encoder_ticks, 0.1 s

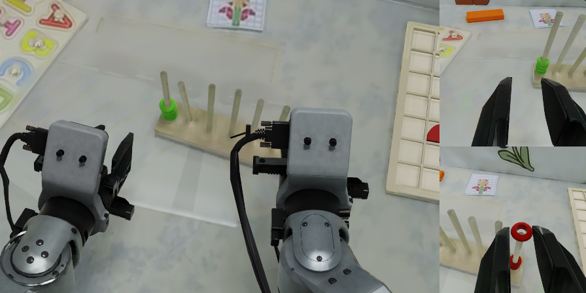R joints -41 -12 16 -19 41 58 -36, 374 -48 122, 89 16 -42, 18 -98 0, 18. L joints -14 20 -3 -37 -32 55 24, 326 140 88, 91 -5 -42, -5 -100 -1, 26. Camera 117 -24 711, 34 9 -94, 24 -97 0
1581,1917,2229,1827,2513,2704,1641,18,1886,2272,2017,1627,1687,2677,2317,26

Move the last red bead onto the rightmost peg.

1590,1915,2241,1837,2502,2687,1649,5,1886,2272,2017,1627,1687,2677,2317,25
